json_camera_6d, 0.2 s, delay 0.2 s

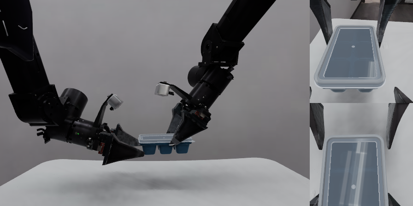R 40 80 451, -61 79 -7, -11 0 99, 68. L -38 100 442, 96 26 9, 9 2 -100, 88. Camera 198, -1 -100 -3
{"right": {"position": [0.040, 0.080, 0.451], "rotation": [-0.782, -0.617, -0.085, -0.107, -0.001, 0.994], "gripper": 0.068}, "left": {"position": [-0.038, 0.100, 0.442], "rotation": [0.265, -0.964, 0.009, 0.092, 0.016, -0.996], "gripper": 0.088}}

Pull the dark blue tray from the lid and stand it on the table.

{"right": {"position": [0.040, 0.080, 0.452], "rotation": [-0.782, -0.617, -0.086, -0.108, -0.002, 0.994], "gripper": 0.056}, "left": {"position": [-0.025, 0.104, 0.446], "rotation": [0.272, -0.962, 0.014, 0.099, 0.014, -0.995], "gripper": 0.088}}
